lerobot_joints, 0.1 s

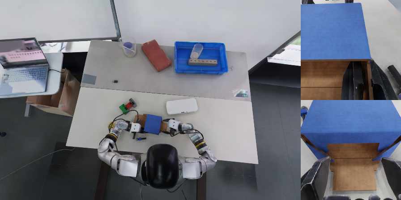R joints -16 -43 31 -3 19 5 51, 232 -38 24, 13 84 -52, 99 -16 -1, 63. L joints -24 49 -48 23 -34 -32 -68, 192 64 26, -14 -93 -34, -99 15 -1, 3. Camera 43 50 1084, 32 0 -95, 3 -100 1
{"right_j1.pos": -15.8, "right_j2.pos": -42.5, "right_j3.pos": 30.6, "right_j4.pos": -3.1, "right_j5.pos": 18.6, "right_j6.pos": 5.4, "right_j7.pos": 50.8, "right_grip.pos": 78, "left_j1.pos": -24.5, "left_j2.pos": 48.9, "left_j3.pos": -48.3, "left_j4.pos": 23.5, "left_j5.pos": -33.8, "left_j6.pos": -31.8, "left_j7.pos": -68.2, "left_grip.pos": 3}

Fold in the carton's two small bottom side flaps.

{"right_j1.pos": -13.5, "right_j2.pos": -45.5, "right_j3.pos": 28.2, "right_j4.pos": -2.9, "right_j5.pos": 20.7, "right_j6.pos": 2.4, "right_j7.pos": 53.5, "right_grip.pos": 78, "left_j1.pos": -24.5, "left_j2.pos": 48.9, "left_j3.pos": -48.3, "left_j4.pos": 23.5, "left_j5.pos": -33.8, "left_j6.pos": -31.8, "left_j7.pos": -68.2, "left_grip.pos": 0}
